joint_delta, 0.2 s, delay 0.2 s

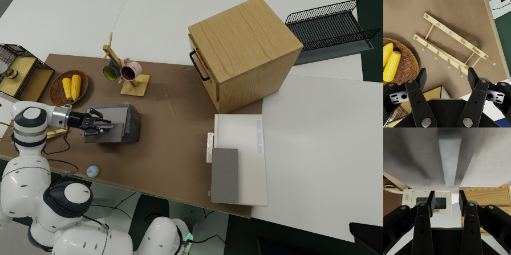R joints 76 42 -32 -69 -18 74 -54, 448 0 160, 13 -77 -62, 99 17 0, 40. L joints -41 -36 39 -120 22 90 113, 397 504 301, 0 0 -100, -88 47 0, 70. Camera 255 -583 921, 30 20 -93, 20 -97 -15

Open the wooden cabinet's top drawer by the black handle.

R505413449430444549552499 L500500500500500500500499
